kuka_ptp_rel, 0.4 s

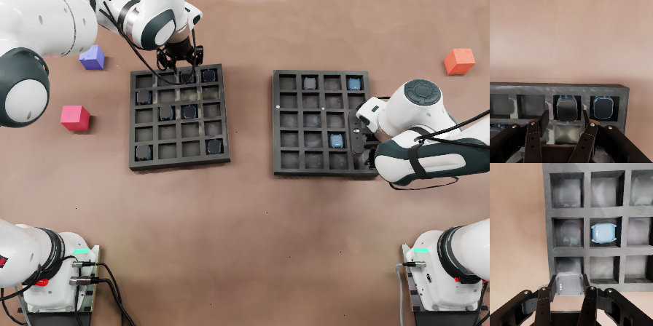R joints 17 -10 18 -168 7 158 -61, 280 -347 76, 0 0 -100, 100 -2 0, 45. L joints -25 35 -6 -100 6 134 -39, 581 205 79, 0 0 -100, 10 -100 0, 57. Camera -91 3 1028, 34 1 -94, 0 -100 -1

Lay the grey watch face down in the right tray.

R: PTP_REL {A1 -0.62, A2 3.43, A3 0.73, A4 0.42, A5 -1.89, A6 2.95, A7 1.92}
R: GRIP(4.9)
L: PTP_REL {A1 -0.50, A2 1.05, A3 0.49, A4 0.03, A5 -0.10, A6 1.03, A7 -3.52}
L: GRIP(57.4)
